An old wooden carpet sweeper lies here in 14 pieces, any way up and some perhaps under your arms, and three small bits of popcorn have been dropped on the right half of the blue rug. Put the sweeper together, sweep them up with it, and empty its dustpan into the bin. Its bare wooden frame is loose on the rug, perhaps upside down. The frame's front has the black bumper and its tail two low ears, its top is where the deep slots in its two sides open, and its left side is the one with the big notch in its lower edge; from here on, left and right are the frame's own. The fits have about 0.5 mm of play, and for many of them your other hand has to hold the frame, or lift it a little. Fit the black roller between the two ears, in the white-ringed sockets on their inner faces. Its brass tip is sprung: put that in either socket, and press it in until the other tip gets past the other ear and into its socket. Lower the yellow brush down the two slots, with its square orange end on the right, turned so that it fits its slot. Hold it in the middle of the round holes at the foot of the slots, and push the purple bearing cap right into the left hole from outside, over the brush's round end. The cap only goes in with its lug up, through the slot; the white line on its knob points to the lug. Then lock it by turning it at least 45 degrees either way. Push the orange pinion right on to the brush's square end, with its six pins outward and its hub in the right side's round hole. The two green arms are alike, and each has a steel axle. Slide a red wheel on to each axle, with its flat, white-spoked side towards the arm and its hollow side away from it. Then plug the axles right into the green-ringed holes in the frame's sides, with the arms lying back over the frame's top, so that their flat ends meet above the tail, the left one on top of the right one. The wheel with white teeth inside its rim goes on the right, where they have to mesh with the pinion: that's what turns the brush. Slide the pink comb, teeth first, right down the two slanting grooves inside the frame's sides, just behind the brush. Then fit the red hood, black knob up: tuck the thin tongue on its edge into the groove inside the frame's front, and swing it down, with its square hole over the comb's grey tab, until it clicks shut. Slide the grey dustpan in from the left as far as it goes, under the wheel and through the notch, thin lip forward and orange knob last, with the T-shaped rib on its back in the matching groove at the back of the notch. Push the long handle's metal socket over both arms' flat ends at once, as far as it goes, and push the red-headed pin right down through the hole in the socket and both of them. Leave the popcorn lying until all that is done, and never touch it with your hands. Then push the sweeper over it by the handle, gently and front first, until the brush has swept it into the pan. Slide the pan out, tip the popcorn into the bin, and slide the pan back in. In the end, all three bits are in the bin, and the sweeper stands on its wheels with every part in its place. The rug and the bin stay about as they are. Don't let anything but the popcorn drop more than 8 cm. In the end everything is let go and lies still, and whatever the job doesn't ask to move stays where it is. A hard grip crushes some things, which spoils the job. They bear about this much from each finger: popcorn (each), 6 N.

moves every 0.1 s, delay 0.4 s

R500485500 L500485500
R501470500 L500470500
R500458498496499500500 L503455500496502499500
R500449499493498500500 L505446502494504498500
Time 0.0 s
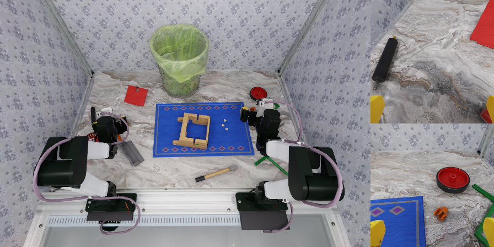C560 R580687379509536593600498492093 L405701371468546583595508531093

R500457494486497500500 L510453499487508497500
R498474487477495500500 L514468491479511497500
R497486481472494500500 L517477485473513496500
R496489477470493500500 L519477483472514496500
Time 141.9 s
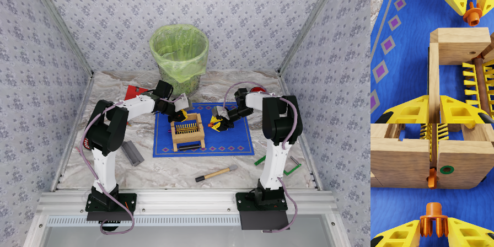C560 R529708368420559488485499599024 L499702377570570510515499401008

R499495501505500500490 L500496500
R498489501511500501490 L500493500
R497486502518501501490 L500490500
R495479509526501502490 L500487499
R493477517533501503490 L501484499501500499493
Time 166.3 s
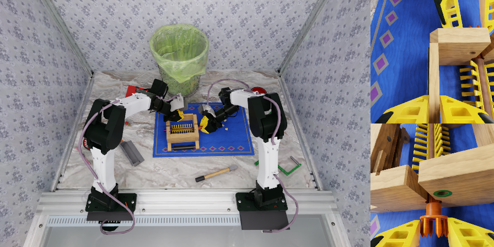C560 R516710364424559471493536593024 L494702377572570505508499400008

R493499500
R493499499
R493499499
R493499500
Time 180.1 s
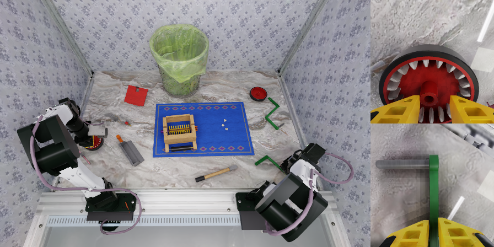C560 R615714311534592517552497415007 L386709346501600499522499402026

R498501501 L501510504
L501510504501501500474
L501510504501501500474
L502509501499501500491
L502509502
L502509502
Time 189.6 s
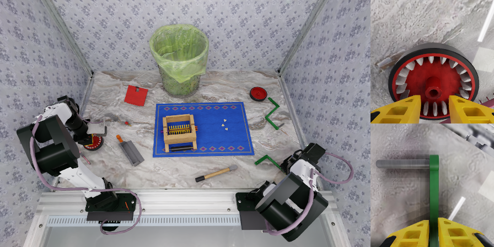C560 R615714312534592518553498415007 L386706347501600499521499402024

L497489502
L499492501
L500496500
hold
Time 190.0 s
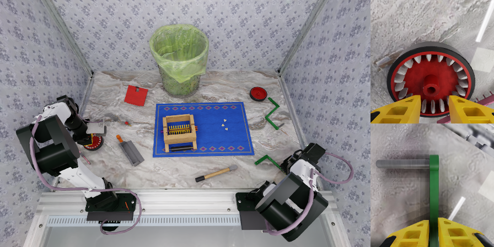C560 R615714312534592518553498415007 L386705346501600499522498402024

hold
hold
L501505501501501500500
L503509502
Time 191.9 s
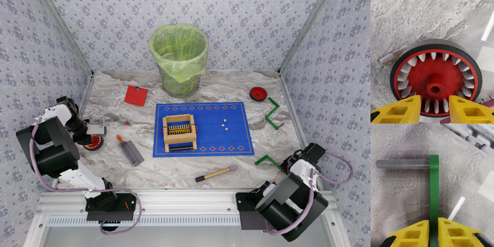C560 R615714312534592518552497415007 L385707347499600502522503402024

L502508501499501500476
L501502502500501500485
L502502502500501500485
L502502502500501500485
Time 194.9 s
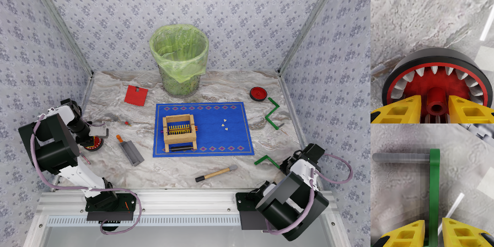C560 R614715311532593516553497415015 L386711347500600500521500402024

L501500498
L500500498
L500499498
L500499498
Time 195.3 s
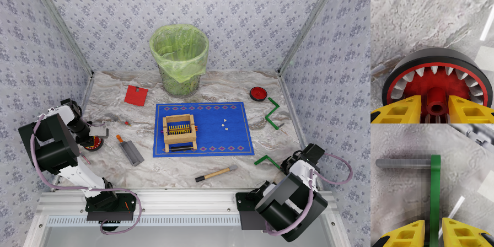C560 R615715311534592518553497415015 L386711347500600500521500402024

R500500501501501500485 L500499498500500500477
R500500500500501500485 L500499499501500500477
R500500500500501501493 L500498499501499500485
R500500500500501501493 L500498499501499500485
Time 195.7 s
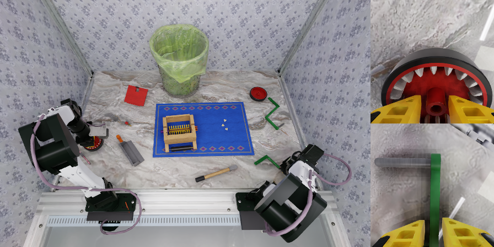C560 R615715311534592518553497415015 L386711347500600500520500402024

R500500500500501501493 L500498500501499500484
hold
hold
hold
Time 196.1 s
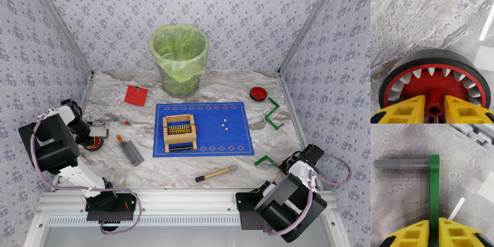C560 R615715311534592518553497415008 L386712346500600500520500402017

hold
hold
hold
R499485501 L500484500
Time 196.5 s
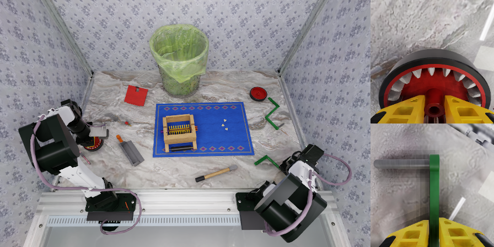C560 R615715311534592518552498415008 L386712346500600500520500402017

R498471502500499500493 L501470499
R488463505499493503493 L515461496498499496490
R478462507499488505493 L528458494497497491490
R466474504497484509493 L541467490495495486490
R460484500495483512493 L551477487493495482490
R458488499494483512493 L555482486492494480490
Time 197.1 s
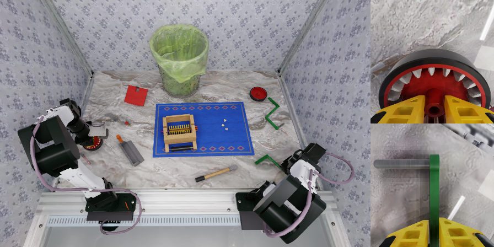C560 R615711312534592518552498415008 L386708346499600501520501402017

R469490499496487509493 L542486490494494484490
R469489500497487508493 L542484491495493484490
R467488500498487509493 L544483492496493483490
R461485502498484510493 L551483490495493481490
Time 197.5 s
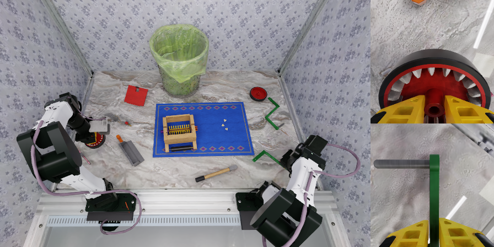C560 R608703315527594521562500422008 L396699344508600499523497403017

R470487501499488508493 L542486491495494484490
R467488499499489508493 L544488489494493483490
R463489498498489509493 L547489486493493481490
R456486500498487510493 L554488484492493479490
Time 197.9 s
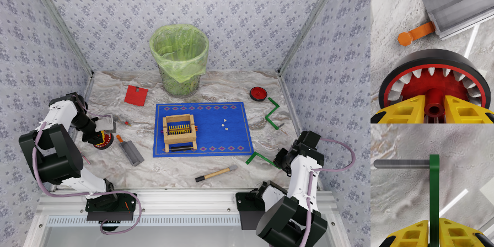C560 R599701316516597520573502431008 L407696342520598497526491404017

R468488499499491508493 L544489486493494482490
R466489497499492508493 L544489487493493482490
R461490495498491509493 L547489487492492481490
R452488496498488510493 L554488486492492479490
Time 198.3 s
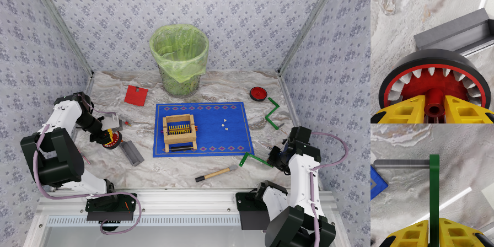C560 R589698317507598520582506443008 L418693341532595496529486405017

R465489497498493508493 L543488490493494483490
R472491496498496507493 L542488491493493482490
R476493495498497507493 L545488492494492481490
R473493495497495507493 L553488490493492479490
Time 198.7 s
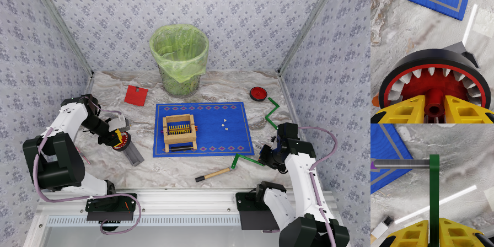C560 R578697318498598519588511454008 L429691338544589495531479407017

R479494495498497505493 L541488496496493483490
R479493496498497505493 L541487500497493482490
R478494496498496505493 L544488500496492481490
R473493497498494506493 L552487497496492478490
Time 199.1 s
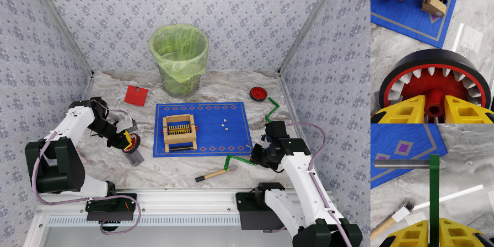C560 R569695318490598519591516462008 L441689334556583492532470410017

R480493498498496505493 L541487500497494482490
R478493498499496506493 L541485503497493481490
R475493499499496506493 L544485504497492480490
R471493499500494506493 L548487500497493479490
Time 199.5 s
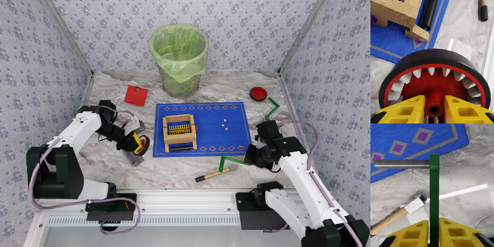C560 R562694318486598517593519467008 L452688331566575492532462413017

R466492502500494507493 L551484500497493478490
R461491503501493508493 L552482504497493476490
R469491504501495508493 L541482507499494480490
R467491504502495508493 L539483508499495480490
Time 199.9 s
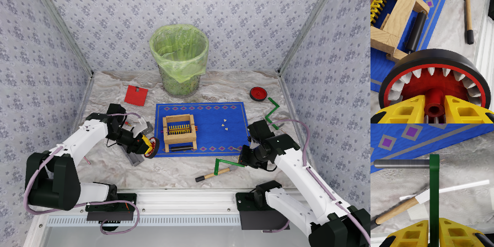C560 R556695316482598511594520472008 L463687328575566493532455417017

R464492504501495509493 L540484509501495481490
R456492503501492509493 L540487506501498482490
R453492503500492510493 L537487507503499485490
R450491503501491511493 L531485513505499488490
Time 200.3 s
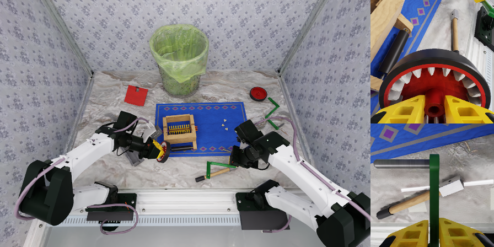C560 R547694315478597508595523479008 L475688325583556496532447421017

R451491503501492511493 L526489512504499491490
R455491503501493510493 L520494511504499493490
R463491503501495509493 L515497510504499495490
R468491503501495508493 L516499509504500496490
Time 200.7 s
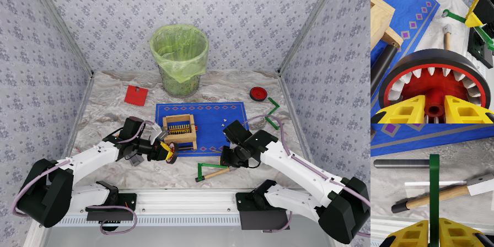C560 R536694315473596504595527487008 L484688324588547498529442424017

R472491502501496508493 L518499509504500496490
R475492501501496507493 L518500508504500497490
R480492501501497507493 L515498508505500497490
R482492501501497506493 L511497508505500497490
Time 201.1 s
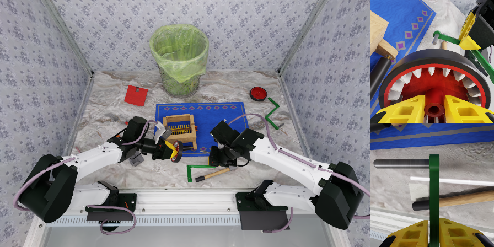C560 R525694315468595501594532494008 L488688325590543498527441424017

R482492501500497506493 L509496508505500496490
R481492501500496505493 L508496507504500497490
R481492501500496505493 L507497506504500497490
R481492500501496506493 L507497506504501497490
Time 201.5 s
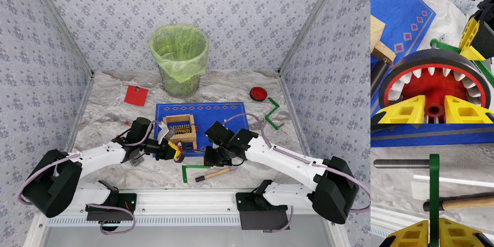C560 R520694315465594500594535497008 L491689325590543498527441424017

R485492500501497506493 L506497506504501497490
R488492500501497505493 L505496505503501497490
R490493500501498504493 L504494503503501498490
R491493500500498504493 L503494502502501498490
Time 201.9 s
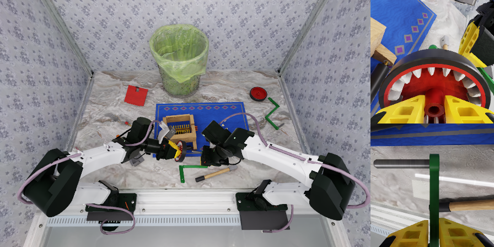C560 R517694315464593499593536498008 L492689326590543499527441424017

R491493500500498504493 L502496501
R491493501501498504493 L501496501
R493493501501498503493 L501497501
R495496500 L501497501
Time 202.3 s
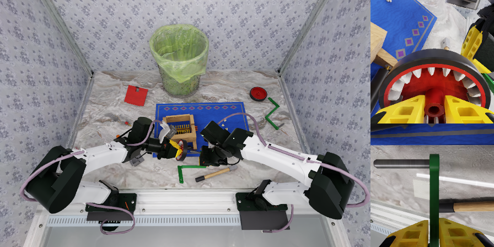C560 R516694315463593498593537499008 L493689327591542500526442423017

R497498500 L501497501
L501497501
L501498500
hold
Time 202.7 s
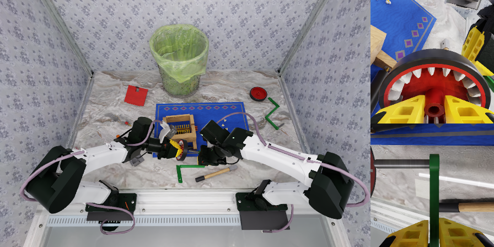C560 R514693315461592498592539500008 L493689327591541500526443422017

hold
hold
L500501499
L501502499
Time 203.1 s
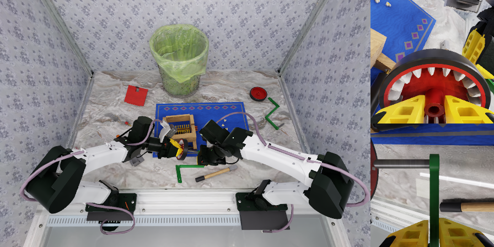C560 R514693315460592498592540500008 L493688328591541500526443422017

L502502499
L503502499
L503501499501500499490
L504501500
L503501501
L502502500
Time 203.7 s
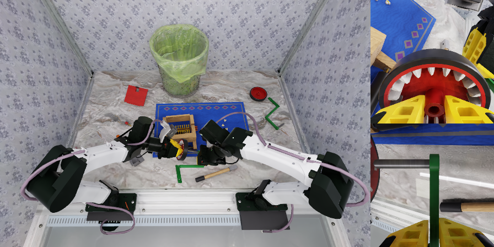C560 R513693315460592498592540500008 L493689327591541499525442422017

hold
hold
L500502500
L499502500
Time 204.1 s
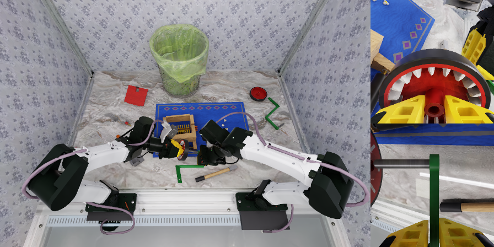C560 R513693315460592498592540501008 L494689327592540499525442422017

L499502500
L499503499
L499503499
L498504499
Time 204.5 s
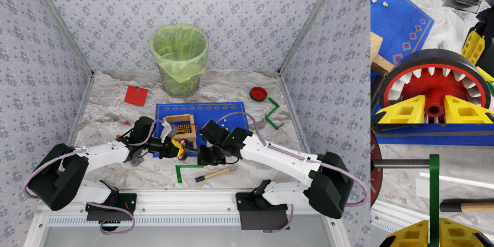C560 R513693315460592498592540501008 L495688327592540499524442422017

L498504500
L498504500
L499502501
L499501501
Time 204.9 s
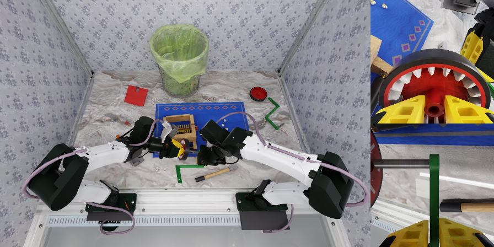C560 R513693315460592498592540501008 L495688327592539499524443421017

hold
hold
hold
hold
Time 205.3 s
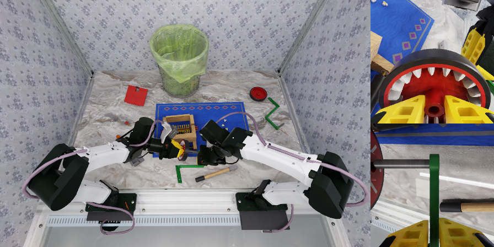C560 R513693315460592498592540501008 L495689327592540499524443422017

L499500500
L499500500500499500490
L499501500
L499500501
L500498502502499499490
L500497502
L500498501
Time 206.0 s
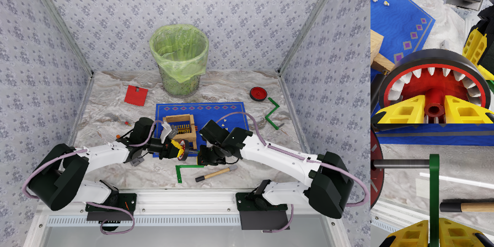C560 R513693315460592498592540501008 L494689327591540500525443422017

L500498501
L500498501
L500497501
L500498500
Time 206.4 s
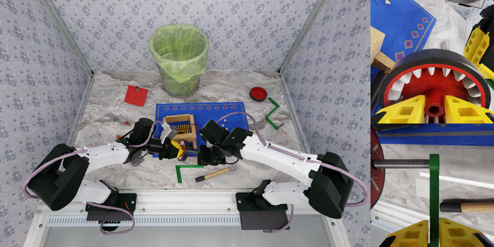C560 R513693315460592498592540501008 L494690327591540500526443422017

hold
hold
L500498500
hold
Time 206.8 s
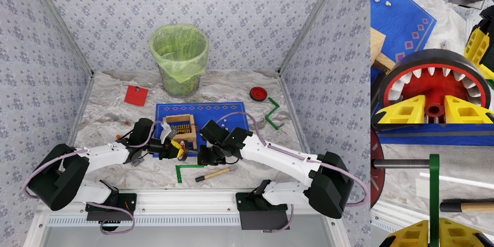C560 R513693315460592498592540501008 L494690327592540501526443422017

hold
L500499500
hold
hold
hold
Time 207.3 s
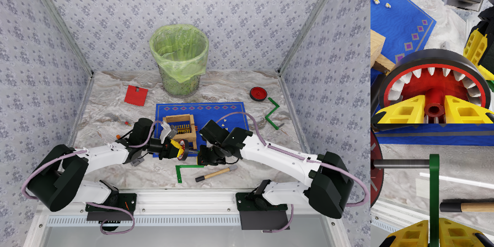C560 R513693315460592498592540501008 L494689327592540501526444421017

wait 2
L501500500
L503501500
L503501500
L504502500
L506502499
L506503499
L507503500
L507503501
L506503502
L505503502
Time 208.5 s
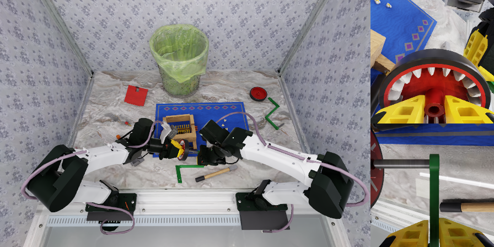C560 R513693315460592498592540501008 L495689327592540502526443422017

L505502501
L505502501
L505502501
L504501501
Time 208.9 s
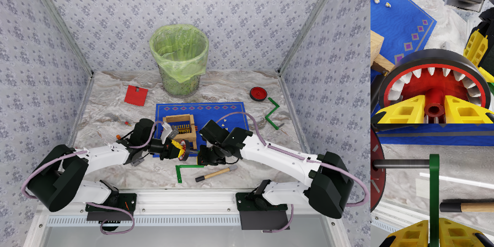C560 R513693315460592498592540501008 L495689327592540502527443422017

L503500500
hold
hold
hold
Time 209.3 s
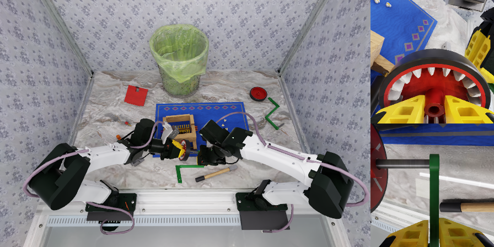C560 R513693315460592498592540501008 L496690327592540502526444422017

hold
L504500500
L507502500
L509503500
L510503501
L510503501
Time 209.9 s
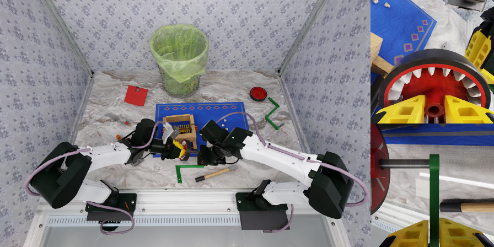C560 R513693315460592498592540501008 L496690327592540502526444421017

L510503501
L510503501
L510503501
L507501501
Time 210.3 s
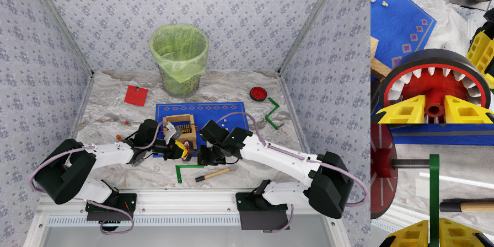C560 R514693315460592498592540501008 L499691327592540501526444422017

L506501501
L506502501
L506501501
L507502501
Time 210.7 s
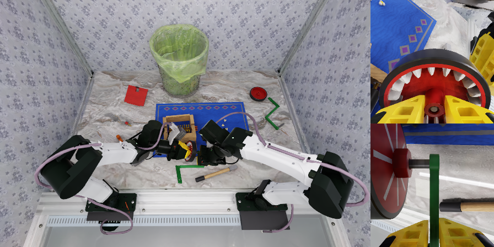C560 R514693315460592498592540501008 L502693327591540501526444422017

L507502501
L507502501
L504501501
L502500501
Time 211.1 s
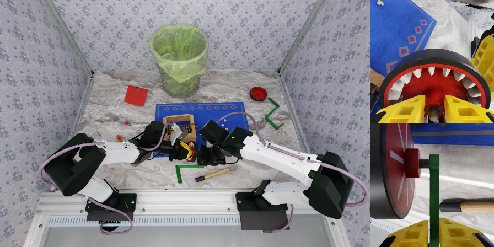C560 R514693315460592498592540501008 L504693327591540501526443422017

hold
hold
L501499501500500499514
L501499501500500499509
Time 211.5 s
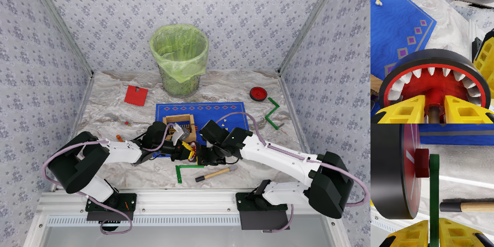C560 R513693315460592498592540501008 L506694327591540501526443422017

L500499500500500499507
hold
L499502499
L498503499
L498503499
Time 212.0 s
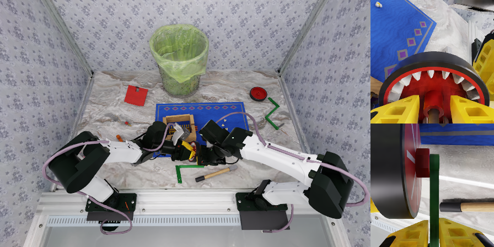C560 R513693315460592498592540501008 L506693328592539501525444421026

L498503499
L499502499
L497502500
L495501501499499501500
L490500500
L486498500
L473492499
L460487497
L466489494
L471493493498499506500
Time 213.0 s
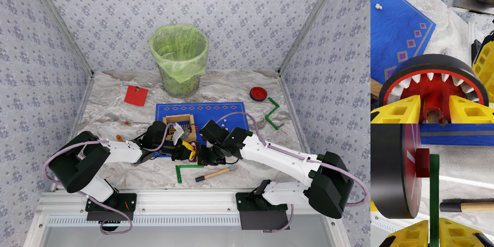C560 R513693315460592498592540501008 L506693328592539501525444421025

L473499493494497510500
L475498498492492514500
L479494506492487517500
L482494513493483519505
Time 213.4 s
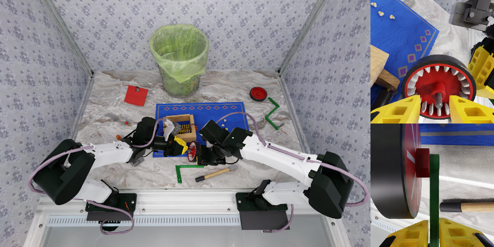C560 R513693315460592498592540501008 L498688331593537506527444421025

L480498516491480522505
R512490500499500499493 L478503515490478523505
R523480501498501498493 L478504513490478523500
R523479499 L481505507492483518500
